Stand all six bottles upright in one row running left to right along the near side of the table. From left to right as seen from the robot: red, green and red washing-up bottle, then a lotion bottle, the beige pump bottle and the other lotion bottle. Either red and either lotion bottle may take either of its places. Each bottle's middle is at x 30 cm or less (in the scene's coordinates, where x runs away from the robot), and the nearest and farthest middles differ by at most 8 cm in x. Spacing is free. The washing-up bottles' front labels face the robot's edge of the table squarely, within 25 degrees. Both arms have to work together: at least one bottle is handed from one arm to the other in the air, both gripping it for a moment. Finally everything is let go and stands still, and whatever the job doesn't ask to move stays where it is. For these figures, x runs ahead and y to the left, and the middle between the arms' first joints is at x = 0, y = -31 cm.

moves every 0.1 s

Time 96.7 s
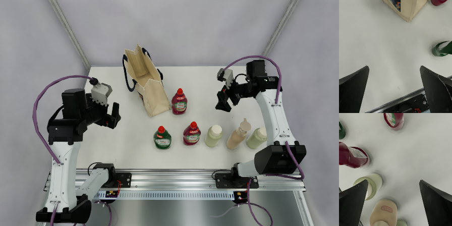C559 R553674372436568535551503586085 L437665349530562573592500462085

R471489534508492500500 L481503509502489497500
R470491532508491500500 L481502510502489497500
R467490531507490500500 L479502510503489497500
R459489534507486501500 L474501511503486497500
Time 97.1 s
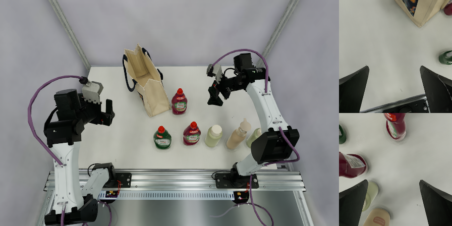C559 R544675379433568528541503591085 L430663351520559578597500475085

R466491527506489501500 L480502509503489498500
R471494522505489501500 L482503509502490498500
R474492516505490502500 L483504508502491499500
R472489517506489503500 L480504509502490499500
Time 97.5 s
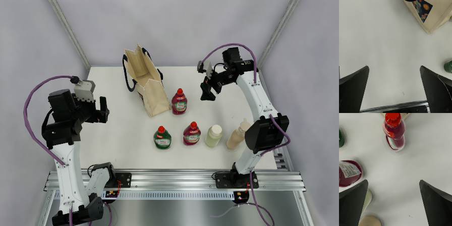C559 R537677386431569522533503594085 L425662353512556582599500485085

R471490514505490503500 L481505508501490500500
R474491511504491504500 L483506508501491500500
R480489507504493504500 L487506506500494500500
R482488506504493504500 L487507506500493500500
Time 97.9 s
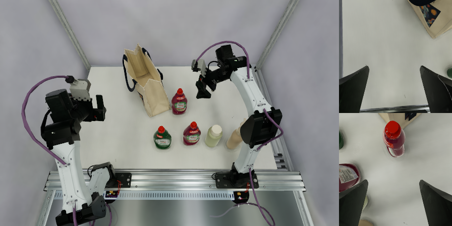C559 R532678389430569518527503596085 L422661354507554584600500492085

R483488506504494504500 L487507506500493500500
R482488508504494504500 L486507506500493500500
R481490507504494504500 L485507506500493500500
R481490507504493504500 L484507506500493500500
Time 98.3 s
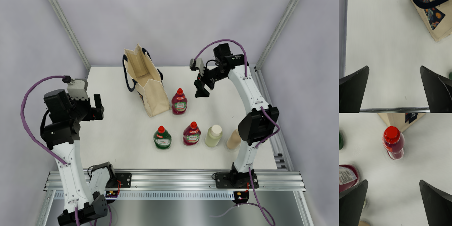C559 R530678390430569516524503597085 L419660354503553585600500496085

R482490506504494504500 L486508506499493500500
R484489505504495504500 L489509506499495500500
R487489503504496504500 L492509505499496500500
R488488502504496504500 L493510505498497500500
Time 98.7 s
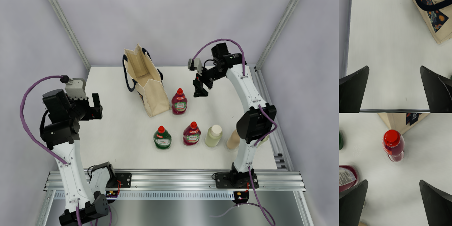C559 R529678391429569514522503597085 L418660355501552585600500499085

R488487503504496504500 L493510505498497500500
R488488503504497504500 L493510504498497500500
R489488503504497504500 L494510504498497500500
R489489502504497504500 L494510504498498500500
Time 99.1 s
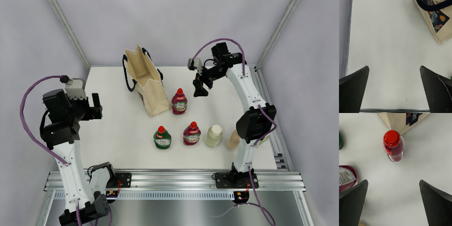C559 R529678391429569514522503598085 L418660355500552585600500499085

R489489502504497504500 L494509504
R489489502504497504500 L494509504
R489489502504497504500 L494509505
R489489502504497504500 L495509505
R490490502504497504500 L495509505
R492491503504498503500 L495509504
